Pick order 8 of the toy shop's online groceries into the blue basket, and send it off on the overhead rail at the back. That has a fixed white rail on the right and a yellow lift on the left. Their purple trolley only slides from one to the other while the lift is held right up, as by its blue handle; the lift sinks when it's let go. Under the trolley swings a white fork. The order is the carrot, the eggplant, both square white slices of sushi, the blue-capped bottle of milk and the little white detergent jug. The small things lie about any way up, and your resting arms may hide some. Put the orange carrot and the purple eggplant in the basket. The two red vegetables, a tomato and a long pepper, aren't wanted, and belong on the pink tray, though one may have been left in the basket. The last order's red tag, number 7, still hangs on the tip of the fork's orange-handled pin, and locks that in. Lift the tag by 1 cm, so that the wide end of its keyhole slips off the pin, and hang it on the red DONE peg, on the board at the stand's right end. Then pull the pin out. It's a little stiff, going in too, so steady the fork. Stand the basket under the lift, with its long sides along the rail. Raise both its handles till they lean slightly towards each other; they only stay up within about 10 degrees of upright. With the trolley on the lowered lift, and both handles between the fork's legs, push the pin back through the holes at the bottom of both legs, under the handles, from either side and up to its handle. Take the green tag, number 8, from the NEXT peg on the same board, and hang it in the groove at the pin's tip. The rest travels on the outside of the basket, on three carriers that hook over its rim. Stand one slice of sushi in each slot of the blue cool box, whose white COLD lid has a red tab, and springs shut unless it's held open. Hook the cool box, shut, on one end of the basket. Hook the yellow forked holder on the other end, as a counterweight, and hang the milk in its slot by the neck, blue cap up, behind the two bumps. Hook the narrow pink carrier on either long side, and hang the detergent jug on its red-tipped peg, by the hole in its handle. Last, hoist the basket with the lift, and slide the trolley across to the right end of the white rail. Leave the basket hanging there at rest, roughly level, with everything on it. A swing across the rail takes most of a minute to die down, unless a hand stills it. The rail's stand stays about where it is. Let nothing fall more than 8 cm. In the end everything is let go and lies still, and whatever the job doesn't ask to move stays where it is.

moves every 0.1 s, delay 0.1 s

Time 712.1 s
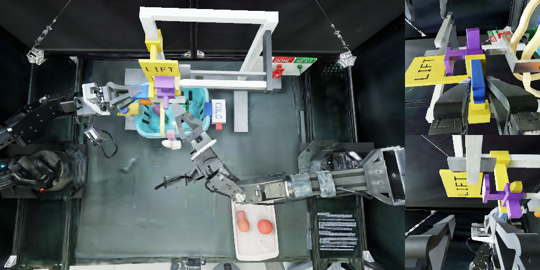C581 R491628286437499577502600502044 L468646300599500515499600503014

R500498500 L502501502
R500498500 L502500502
R500498500 L501496502
R500498500 L501491501499500500490
R500498500 L501488500
L500485500
L500485501
L501486500
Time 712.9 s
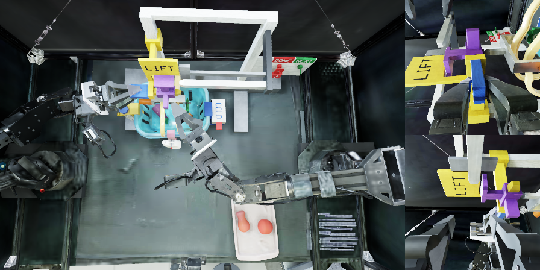C581 R491628286436499577501600503044 L468645300599502514498600502014

L501485500
L500484501
L500481501501500497490
L500481501502500497490
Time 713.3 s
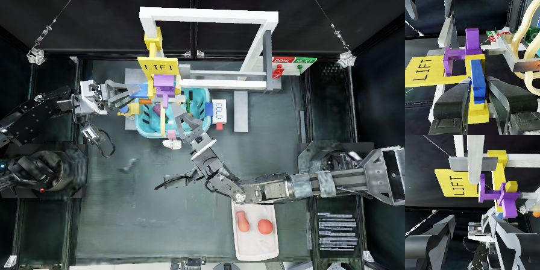C581 R491628286436498577501600503044 L468643300599503514496600501014

L500480500502500497490
L501480499502500497490
L501480500501499497490
L500479501501499497490
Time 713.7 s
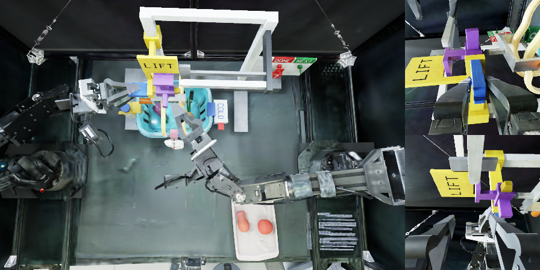C581 R491628286437498577501600503044 L468642300599504514496600501014

L500477500502499496490
L500475501502500496490
L500473501501500496490
L500472500502500496490
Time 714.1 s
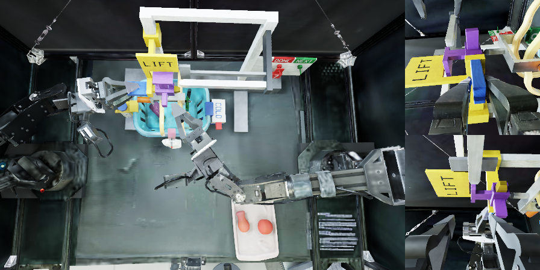C581 R491628286437498577501600503044 L468639300599504514496600501014

L500472500501499496490
L500472500502499496490
L500472501502499496490
L500472501501500496490
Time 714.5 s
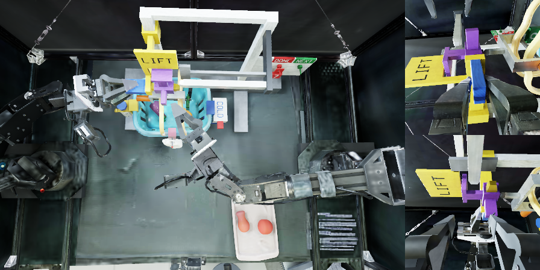C581 R491628286437498577501600503044 L468635300599504515496600501014

L500472500501500496490
L500472501502500496490
L500473500502499496490
L500472501502499496490
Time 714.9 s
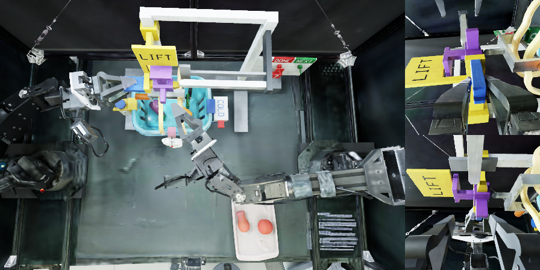C581 R491628286437498577501600503044 L468632300599504514496600501014

L500476500501499496490
L500480500501500496490
L500483501501500496490
L500484501501499496490
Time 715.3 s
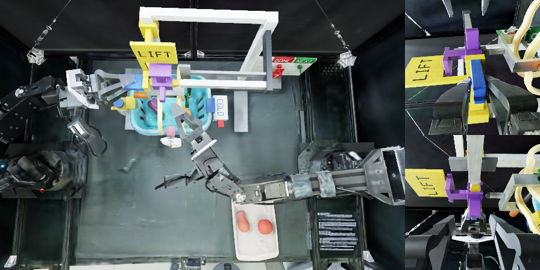C581 R491628286437498577501600503044 L468629300599504514496600501014

L500484500501500496490
L500485501501500497490
L500484500501500496490
L500485501501499496490
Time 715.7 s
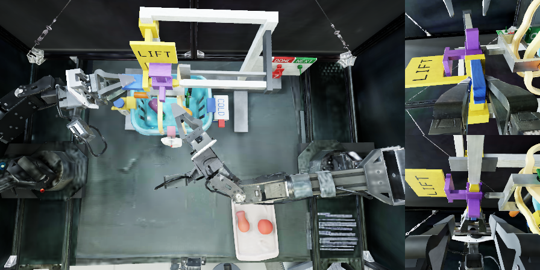C581 R491628286437498577501600503044 L468629300599504514496600501014

L500486500501499497490
L500485501501499496490
L500486501501499496490
L500485500501500496490
L500486500501500496490
L500486502501499496490
L500485501501499496490
R495499506 L500486501501499496490
R490500510 L500485501501499496490
R486498516 L500485500501500496490
R486498517 L500486500501500496490
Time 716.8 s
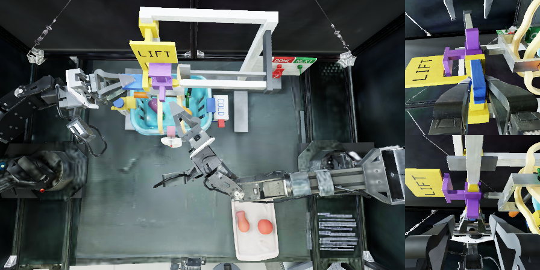C581 R489628288436499577501600502044 L468629300599504514496600501014

R489498513 L500486501501499497490
R490498510 L500486501501499497490
R491497508 L500486501501499496490
R491497508 L500485500501500496490
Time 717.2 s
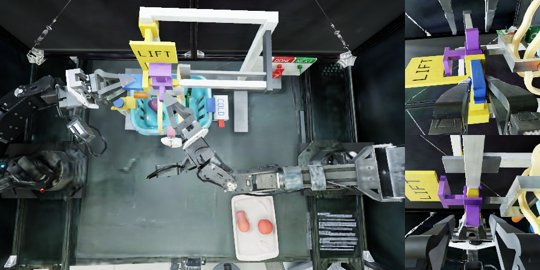C581 R486628292436499577501600502044 L468629300599504514496600501014

R493497507 L500485500501500496490
R493497508 L500486501501499496490
R493498507 L501486500501500497490
R493499508 L500484501501499496490
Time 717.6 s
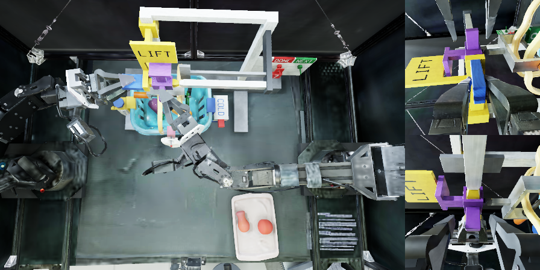C581 R484628294436499577501600502044 L468629300599504514496600501014

R495497506 L500485501501499496490
R496498503 L500485500501500496490
R497498502 L500485500501500496490
R497497501 L500485501501499496490
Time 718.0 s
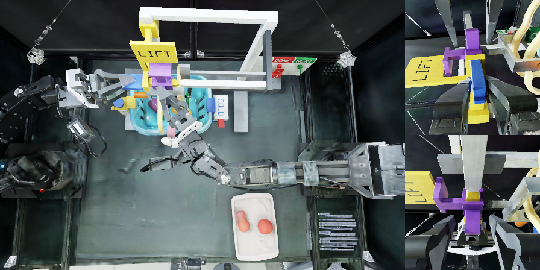C581 R483628295436499577501600502044 L468629300599504514496600501014

R498497501 L500485501501499496490
R498497501 L500485501501499496490
R498497501 L500485500501500496490
R498497502 L500486500501500496490
R498498501 L500485501501499496490
R498497501 L500485501501499496490
R498498502 L500485501501499496490
R498497502 L500485501501499496490
R498498502 L500485500501500496490
R498497502501501501460 L500485500501500496490
R498497502500501501460 L500485501501499496490
R498497502500501501470 L500485500501500496490
R498497501500501501481 L500485500501500496490
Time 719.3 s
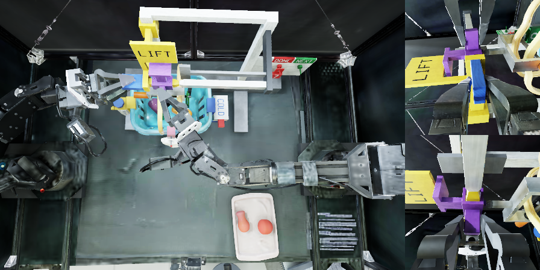C581 R483628295436499577501600502020 L468629300599504514496600501014

R498498501500501501481 L500485501501499496490
R498498502500501501481 L500485500501499496490
R499497501 L500485501501499496490
R499497501 L500485500501500496490
R499497501 L500485500501500496490
R499497501 L500486501501499496490
R499497501 L500485500501500496490
R498498501 L500485501501499496490
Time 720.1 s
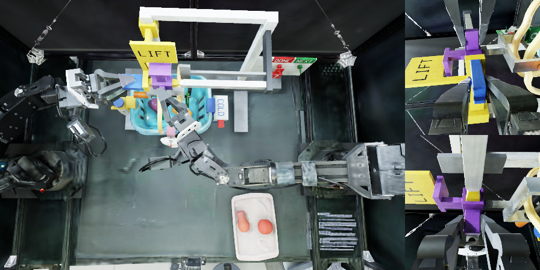C581 R483628295437499578501600503020 L468629300599504514496600501014

R499498502 L500485501501499496490
R499498501 L500485501501499496490
R499497501 L500486500501500496490
R499497501 L500485500501500496490
R499498501 L500486501501499496490
R500498501 L500485500501500496490
R500498501 L500486501501499496490
R500498501 L500485501501499496490
R500498501 L500486501501499496490
L500485500501500496490
R500498501 L500485500501500496490
R501498500 L500486501501499496490
R502499501 L500485501501499496490
R504500500 L500485500501500496490
R507499499 L500485501501499496490
R513499500 L500486501501499496490
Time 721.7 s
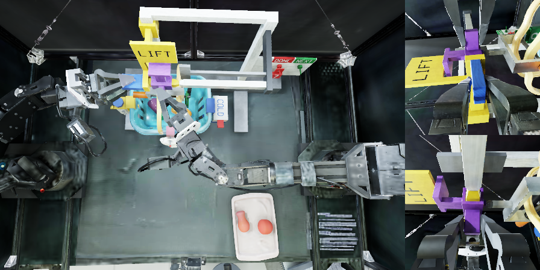C581 R483628295437498578501600503020 L468629300599504514496600501014

R517499499 L500485501501499496490
R522499500 L500486500501500496490
R524499500 L500485500501500496490
R528499499 L500485501501499496490
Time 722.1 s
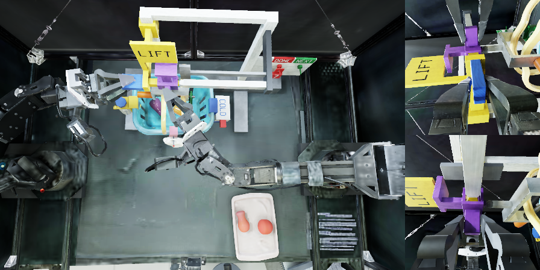C581 R488628295437498577500600503020 L468629300599504514496600502014

R531499500 L500485501501499496490
R533500499 L500485500501500496490
R534499498 L500485500501500496490
R535500499 L500485501501499496490
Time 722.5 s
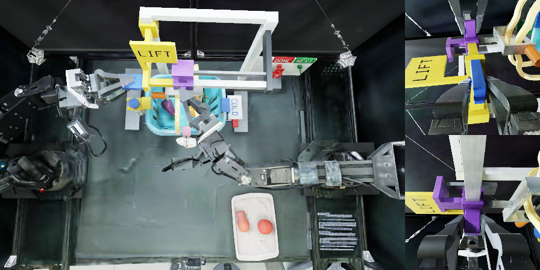C581 R497628295437498578501600503020 L468629300599504514496600502014

R535499499 L500485501501499496490
R535500498 L500485500501500496490
R534500498 L500486500500500496490
R534500499 L500485501501499496490
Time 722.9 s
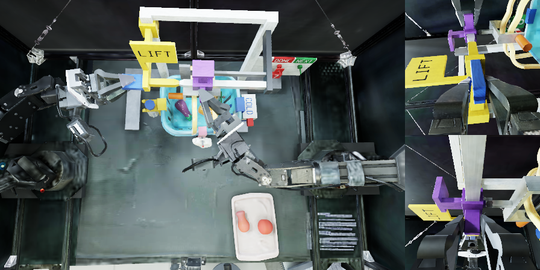C581 R508628295437499578500600502020 L468629300599504514496600502014

R534500499 L500485500501500496490
R534501499 L500485500501500496490
R533500498 L500485501501499496490
R532500498 L500486500500500496490
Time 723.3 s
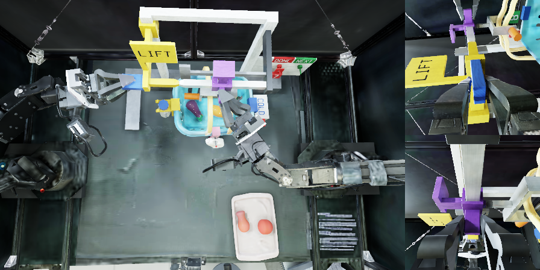C581 R517628295437499578500600502020 L468629300599504514496600502014

R530501498 L500485500501500496490
R521501499 L500485501501499496490
R518500499 L500485500501500496490
R517500500 L500485501501499496490
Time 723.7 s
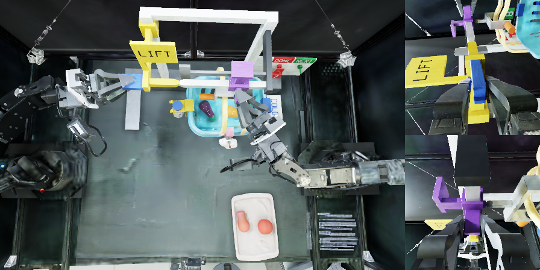C581 R526628295437499578499600501020 L468629300599504514496600502014

R516501500 L500485501501499496490
R514500499 L500486500500500496490
R512500499 L500485501501499496490
R511501499 L500485501501499496490
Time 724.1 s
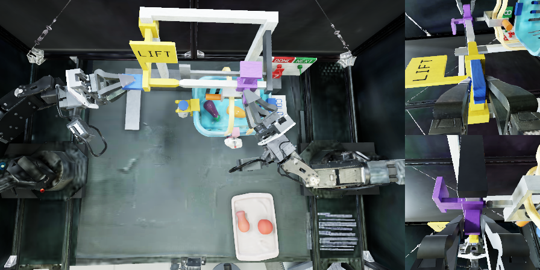C581 R530628294437499578499600500020 L468629300599504514496600502014

R508501499 L500485501501499496490
R508501499 L500485500501500496490
R509501499 L500486501500500496490
R507501499 L500485501501499496490
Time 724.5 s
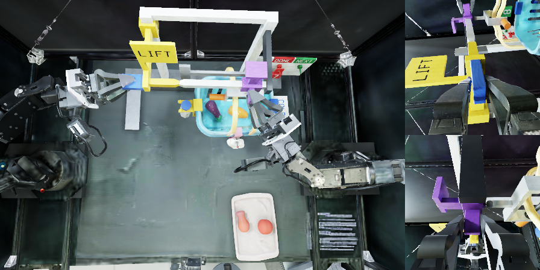C581 R533628294437499578499600500020 L468629300599504514496600502014

R506500499 L500485500501500496490
R505501499 L500486500500500496490
R504500499 L500485501500499496490
R502501499 L500485500501500496490
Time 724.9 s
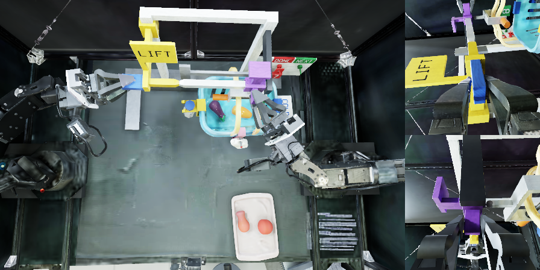C581 R534628294437499578499600500020 L468629300599504514496600502014

R502501499502500498490 L500485501501499496490
L500485501501499496490
R502501500 L500485501501499496490
L500485500501500496490
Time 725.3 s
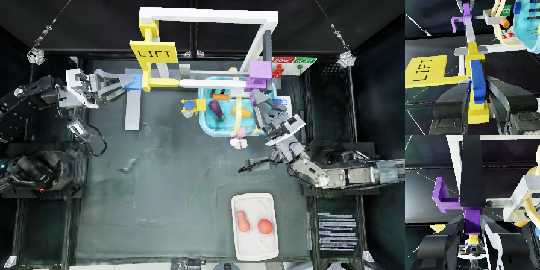C581 R534628294437499578499600500020 L468629300599504514496600502014

L500485501501500496490
L500485501501499496490
L500486500500500496490
L500485500501500496490
L500485501501499496490
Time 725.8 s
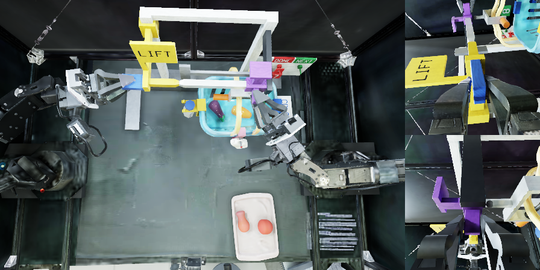C581 R534628294437499578500600501020 L468629300599504514496600502014

L500485501501499496490
L500485500501500496490
L500485500501500496490
L500485501501499496490
L500486500500500496490
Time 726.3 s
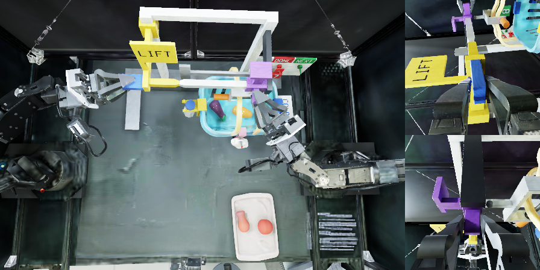C581 R535628294437499578500600502020 L468629300599504514496600502014

L500485500501500496490
L500485501500499496490
L500485500501500496490
L500485500501500496490
R499500500500500500525 L500490501501499496490
R500500499500500500525 L500494500501500496490
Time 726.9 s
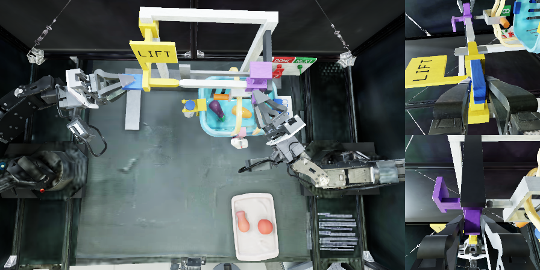C581 R535628294437498578500600503023 L468629300599504514496600502014

R500501500500500500520 L500499501500499496490
R498504499 L500503501500499497490
R497506499 L500507501
R497506499 L500511500
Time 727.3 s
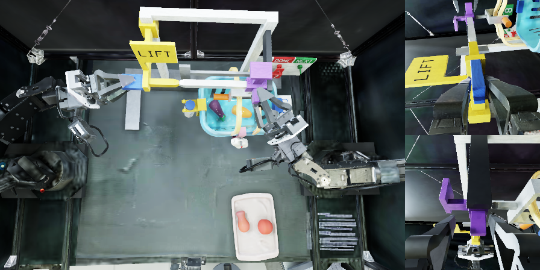C581 R535626295438496578499600504043 L468629300599501515499600504014

R501506494 L500515500
R506507489 L501517500
R510508482 L500519501
R512509479497499499500 L500519500
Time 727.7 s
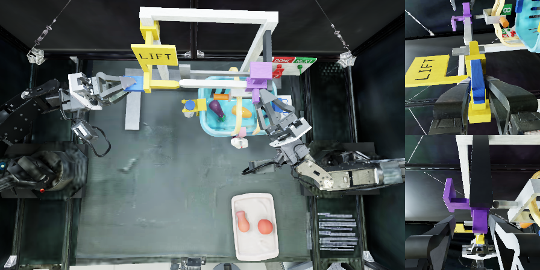C581 R538626292438495578499600505043 L468632300599500515500600504014

R516508474497499499500 L500519500
R519509470498500498500 L500519501
R520510468498500498500 L500519500
R520510469498499498500 L500519501
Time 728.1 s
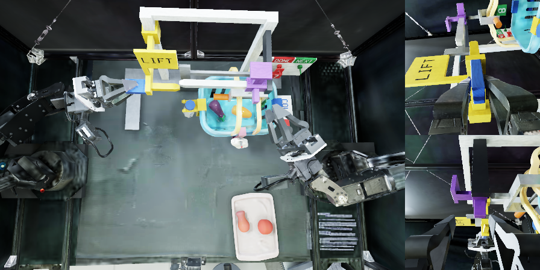C581 R545626282438496578498600504043 L468637300599500515500600504014

R512509481498499498500 L500519500
R504510491498500497500 L500519500
R499510497499500497500 L500519501
R498509498 L500518500
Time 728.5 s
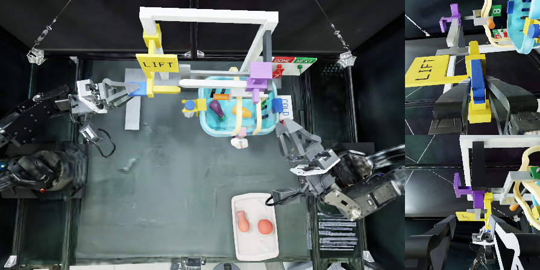C581 R549626278438496578498600503043 L468641300599500515500600504014

R496508497 L500518500
R496508497 L500517500
R496508497 L500513500
R496508497 L500510500
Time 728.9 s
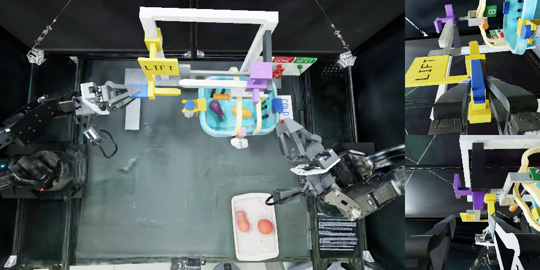C581 R549626278438496578498600503043 L468645300599500515500600504014

R496508497 L500507500498500500530
R496508497 L500506500498500500530
R496508498 L500506501498500500524
R496508497 L500506501497500501505
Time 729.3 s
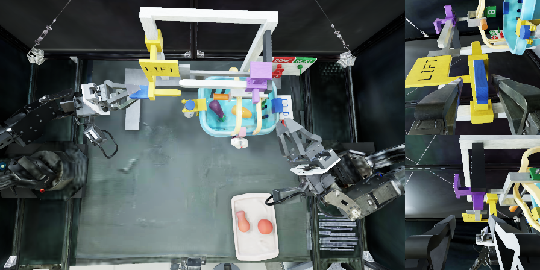C581 R549626278438496578498600503043 L468645300599499514500600505042

R496508497 L500506501
R496508497 L500506501
R496508498 L499506501
R497508497 L499504502
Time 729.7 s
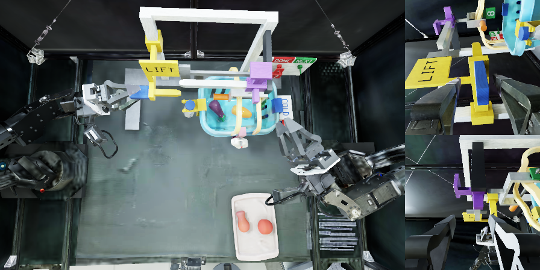C581 R549626278438496578498600503043 L468646300599500513500600505042

R496508497 L499505501
R496508497 L499505502
R497508498 L499505502
R497508498 L491505501
R496508498 L484504500
R496508497 L475504499
R496508497 L474504498
R496508497 L477505497
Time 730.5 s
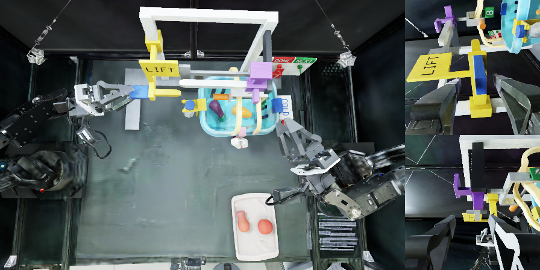C581 R549626278438496578498600503043 L462646299599500514500600504042

R496508497 L481505497
R496508497 L484506498
R496508498 L487506499
R496508498 L489505499
